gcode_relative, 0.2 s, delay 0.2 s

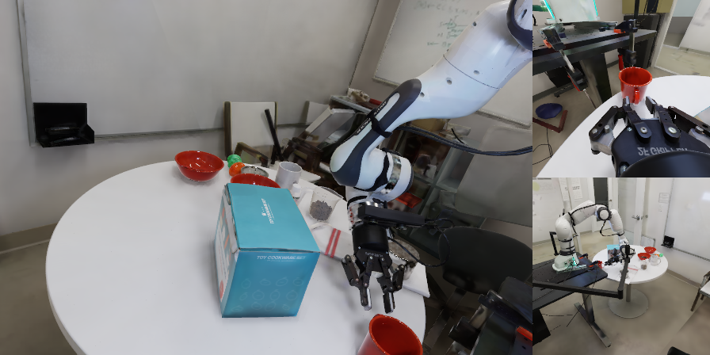R 342 -47 68, -65 61 -45, 69 73 0, 41. Camera 247 504 504, 57 -70 -42, -69 -69 22

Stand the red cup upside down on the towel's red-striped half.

G91 G1 X-3.5 Y3.4 Z-2.3 A0.0 B0.0 C0.0 S41.9
